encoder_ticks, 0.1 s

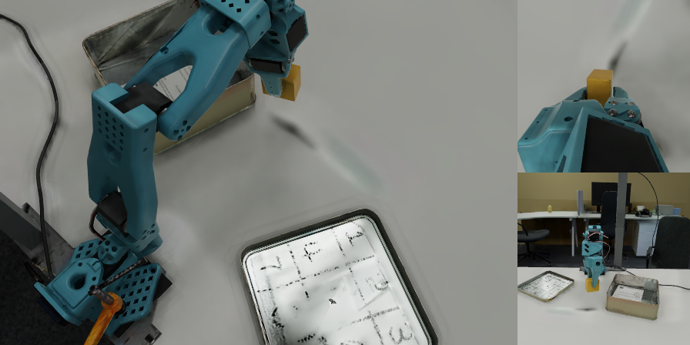R joints -2 21 -30 86 -154, 260 -1 102, 24 -2 -97, -89 -40 -22, 24. Camera -10 -207 534, 34 30 -89, 66 -75 0
2023,2288,1702,3021,298,24

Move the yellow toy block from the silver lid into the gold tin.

1867,2296,1666,3033,301,9
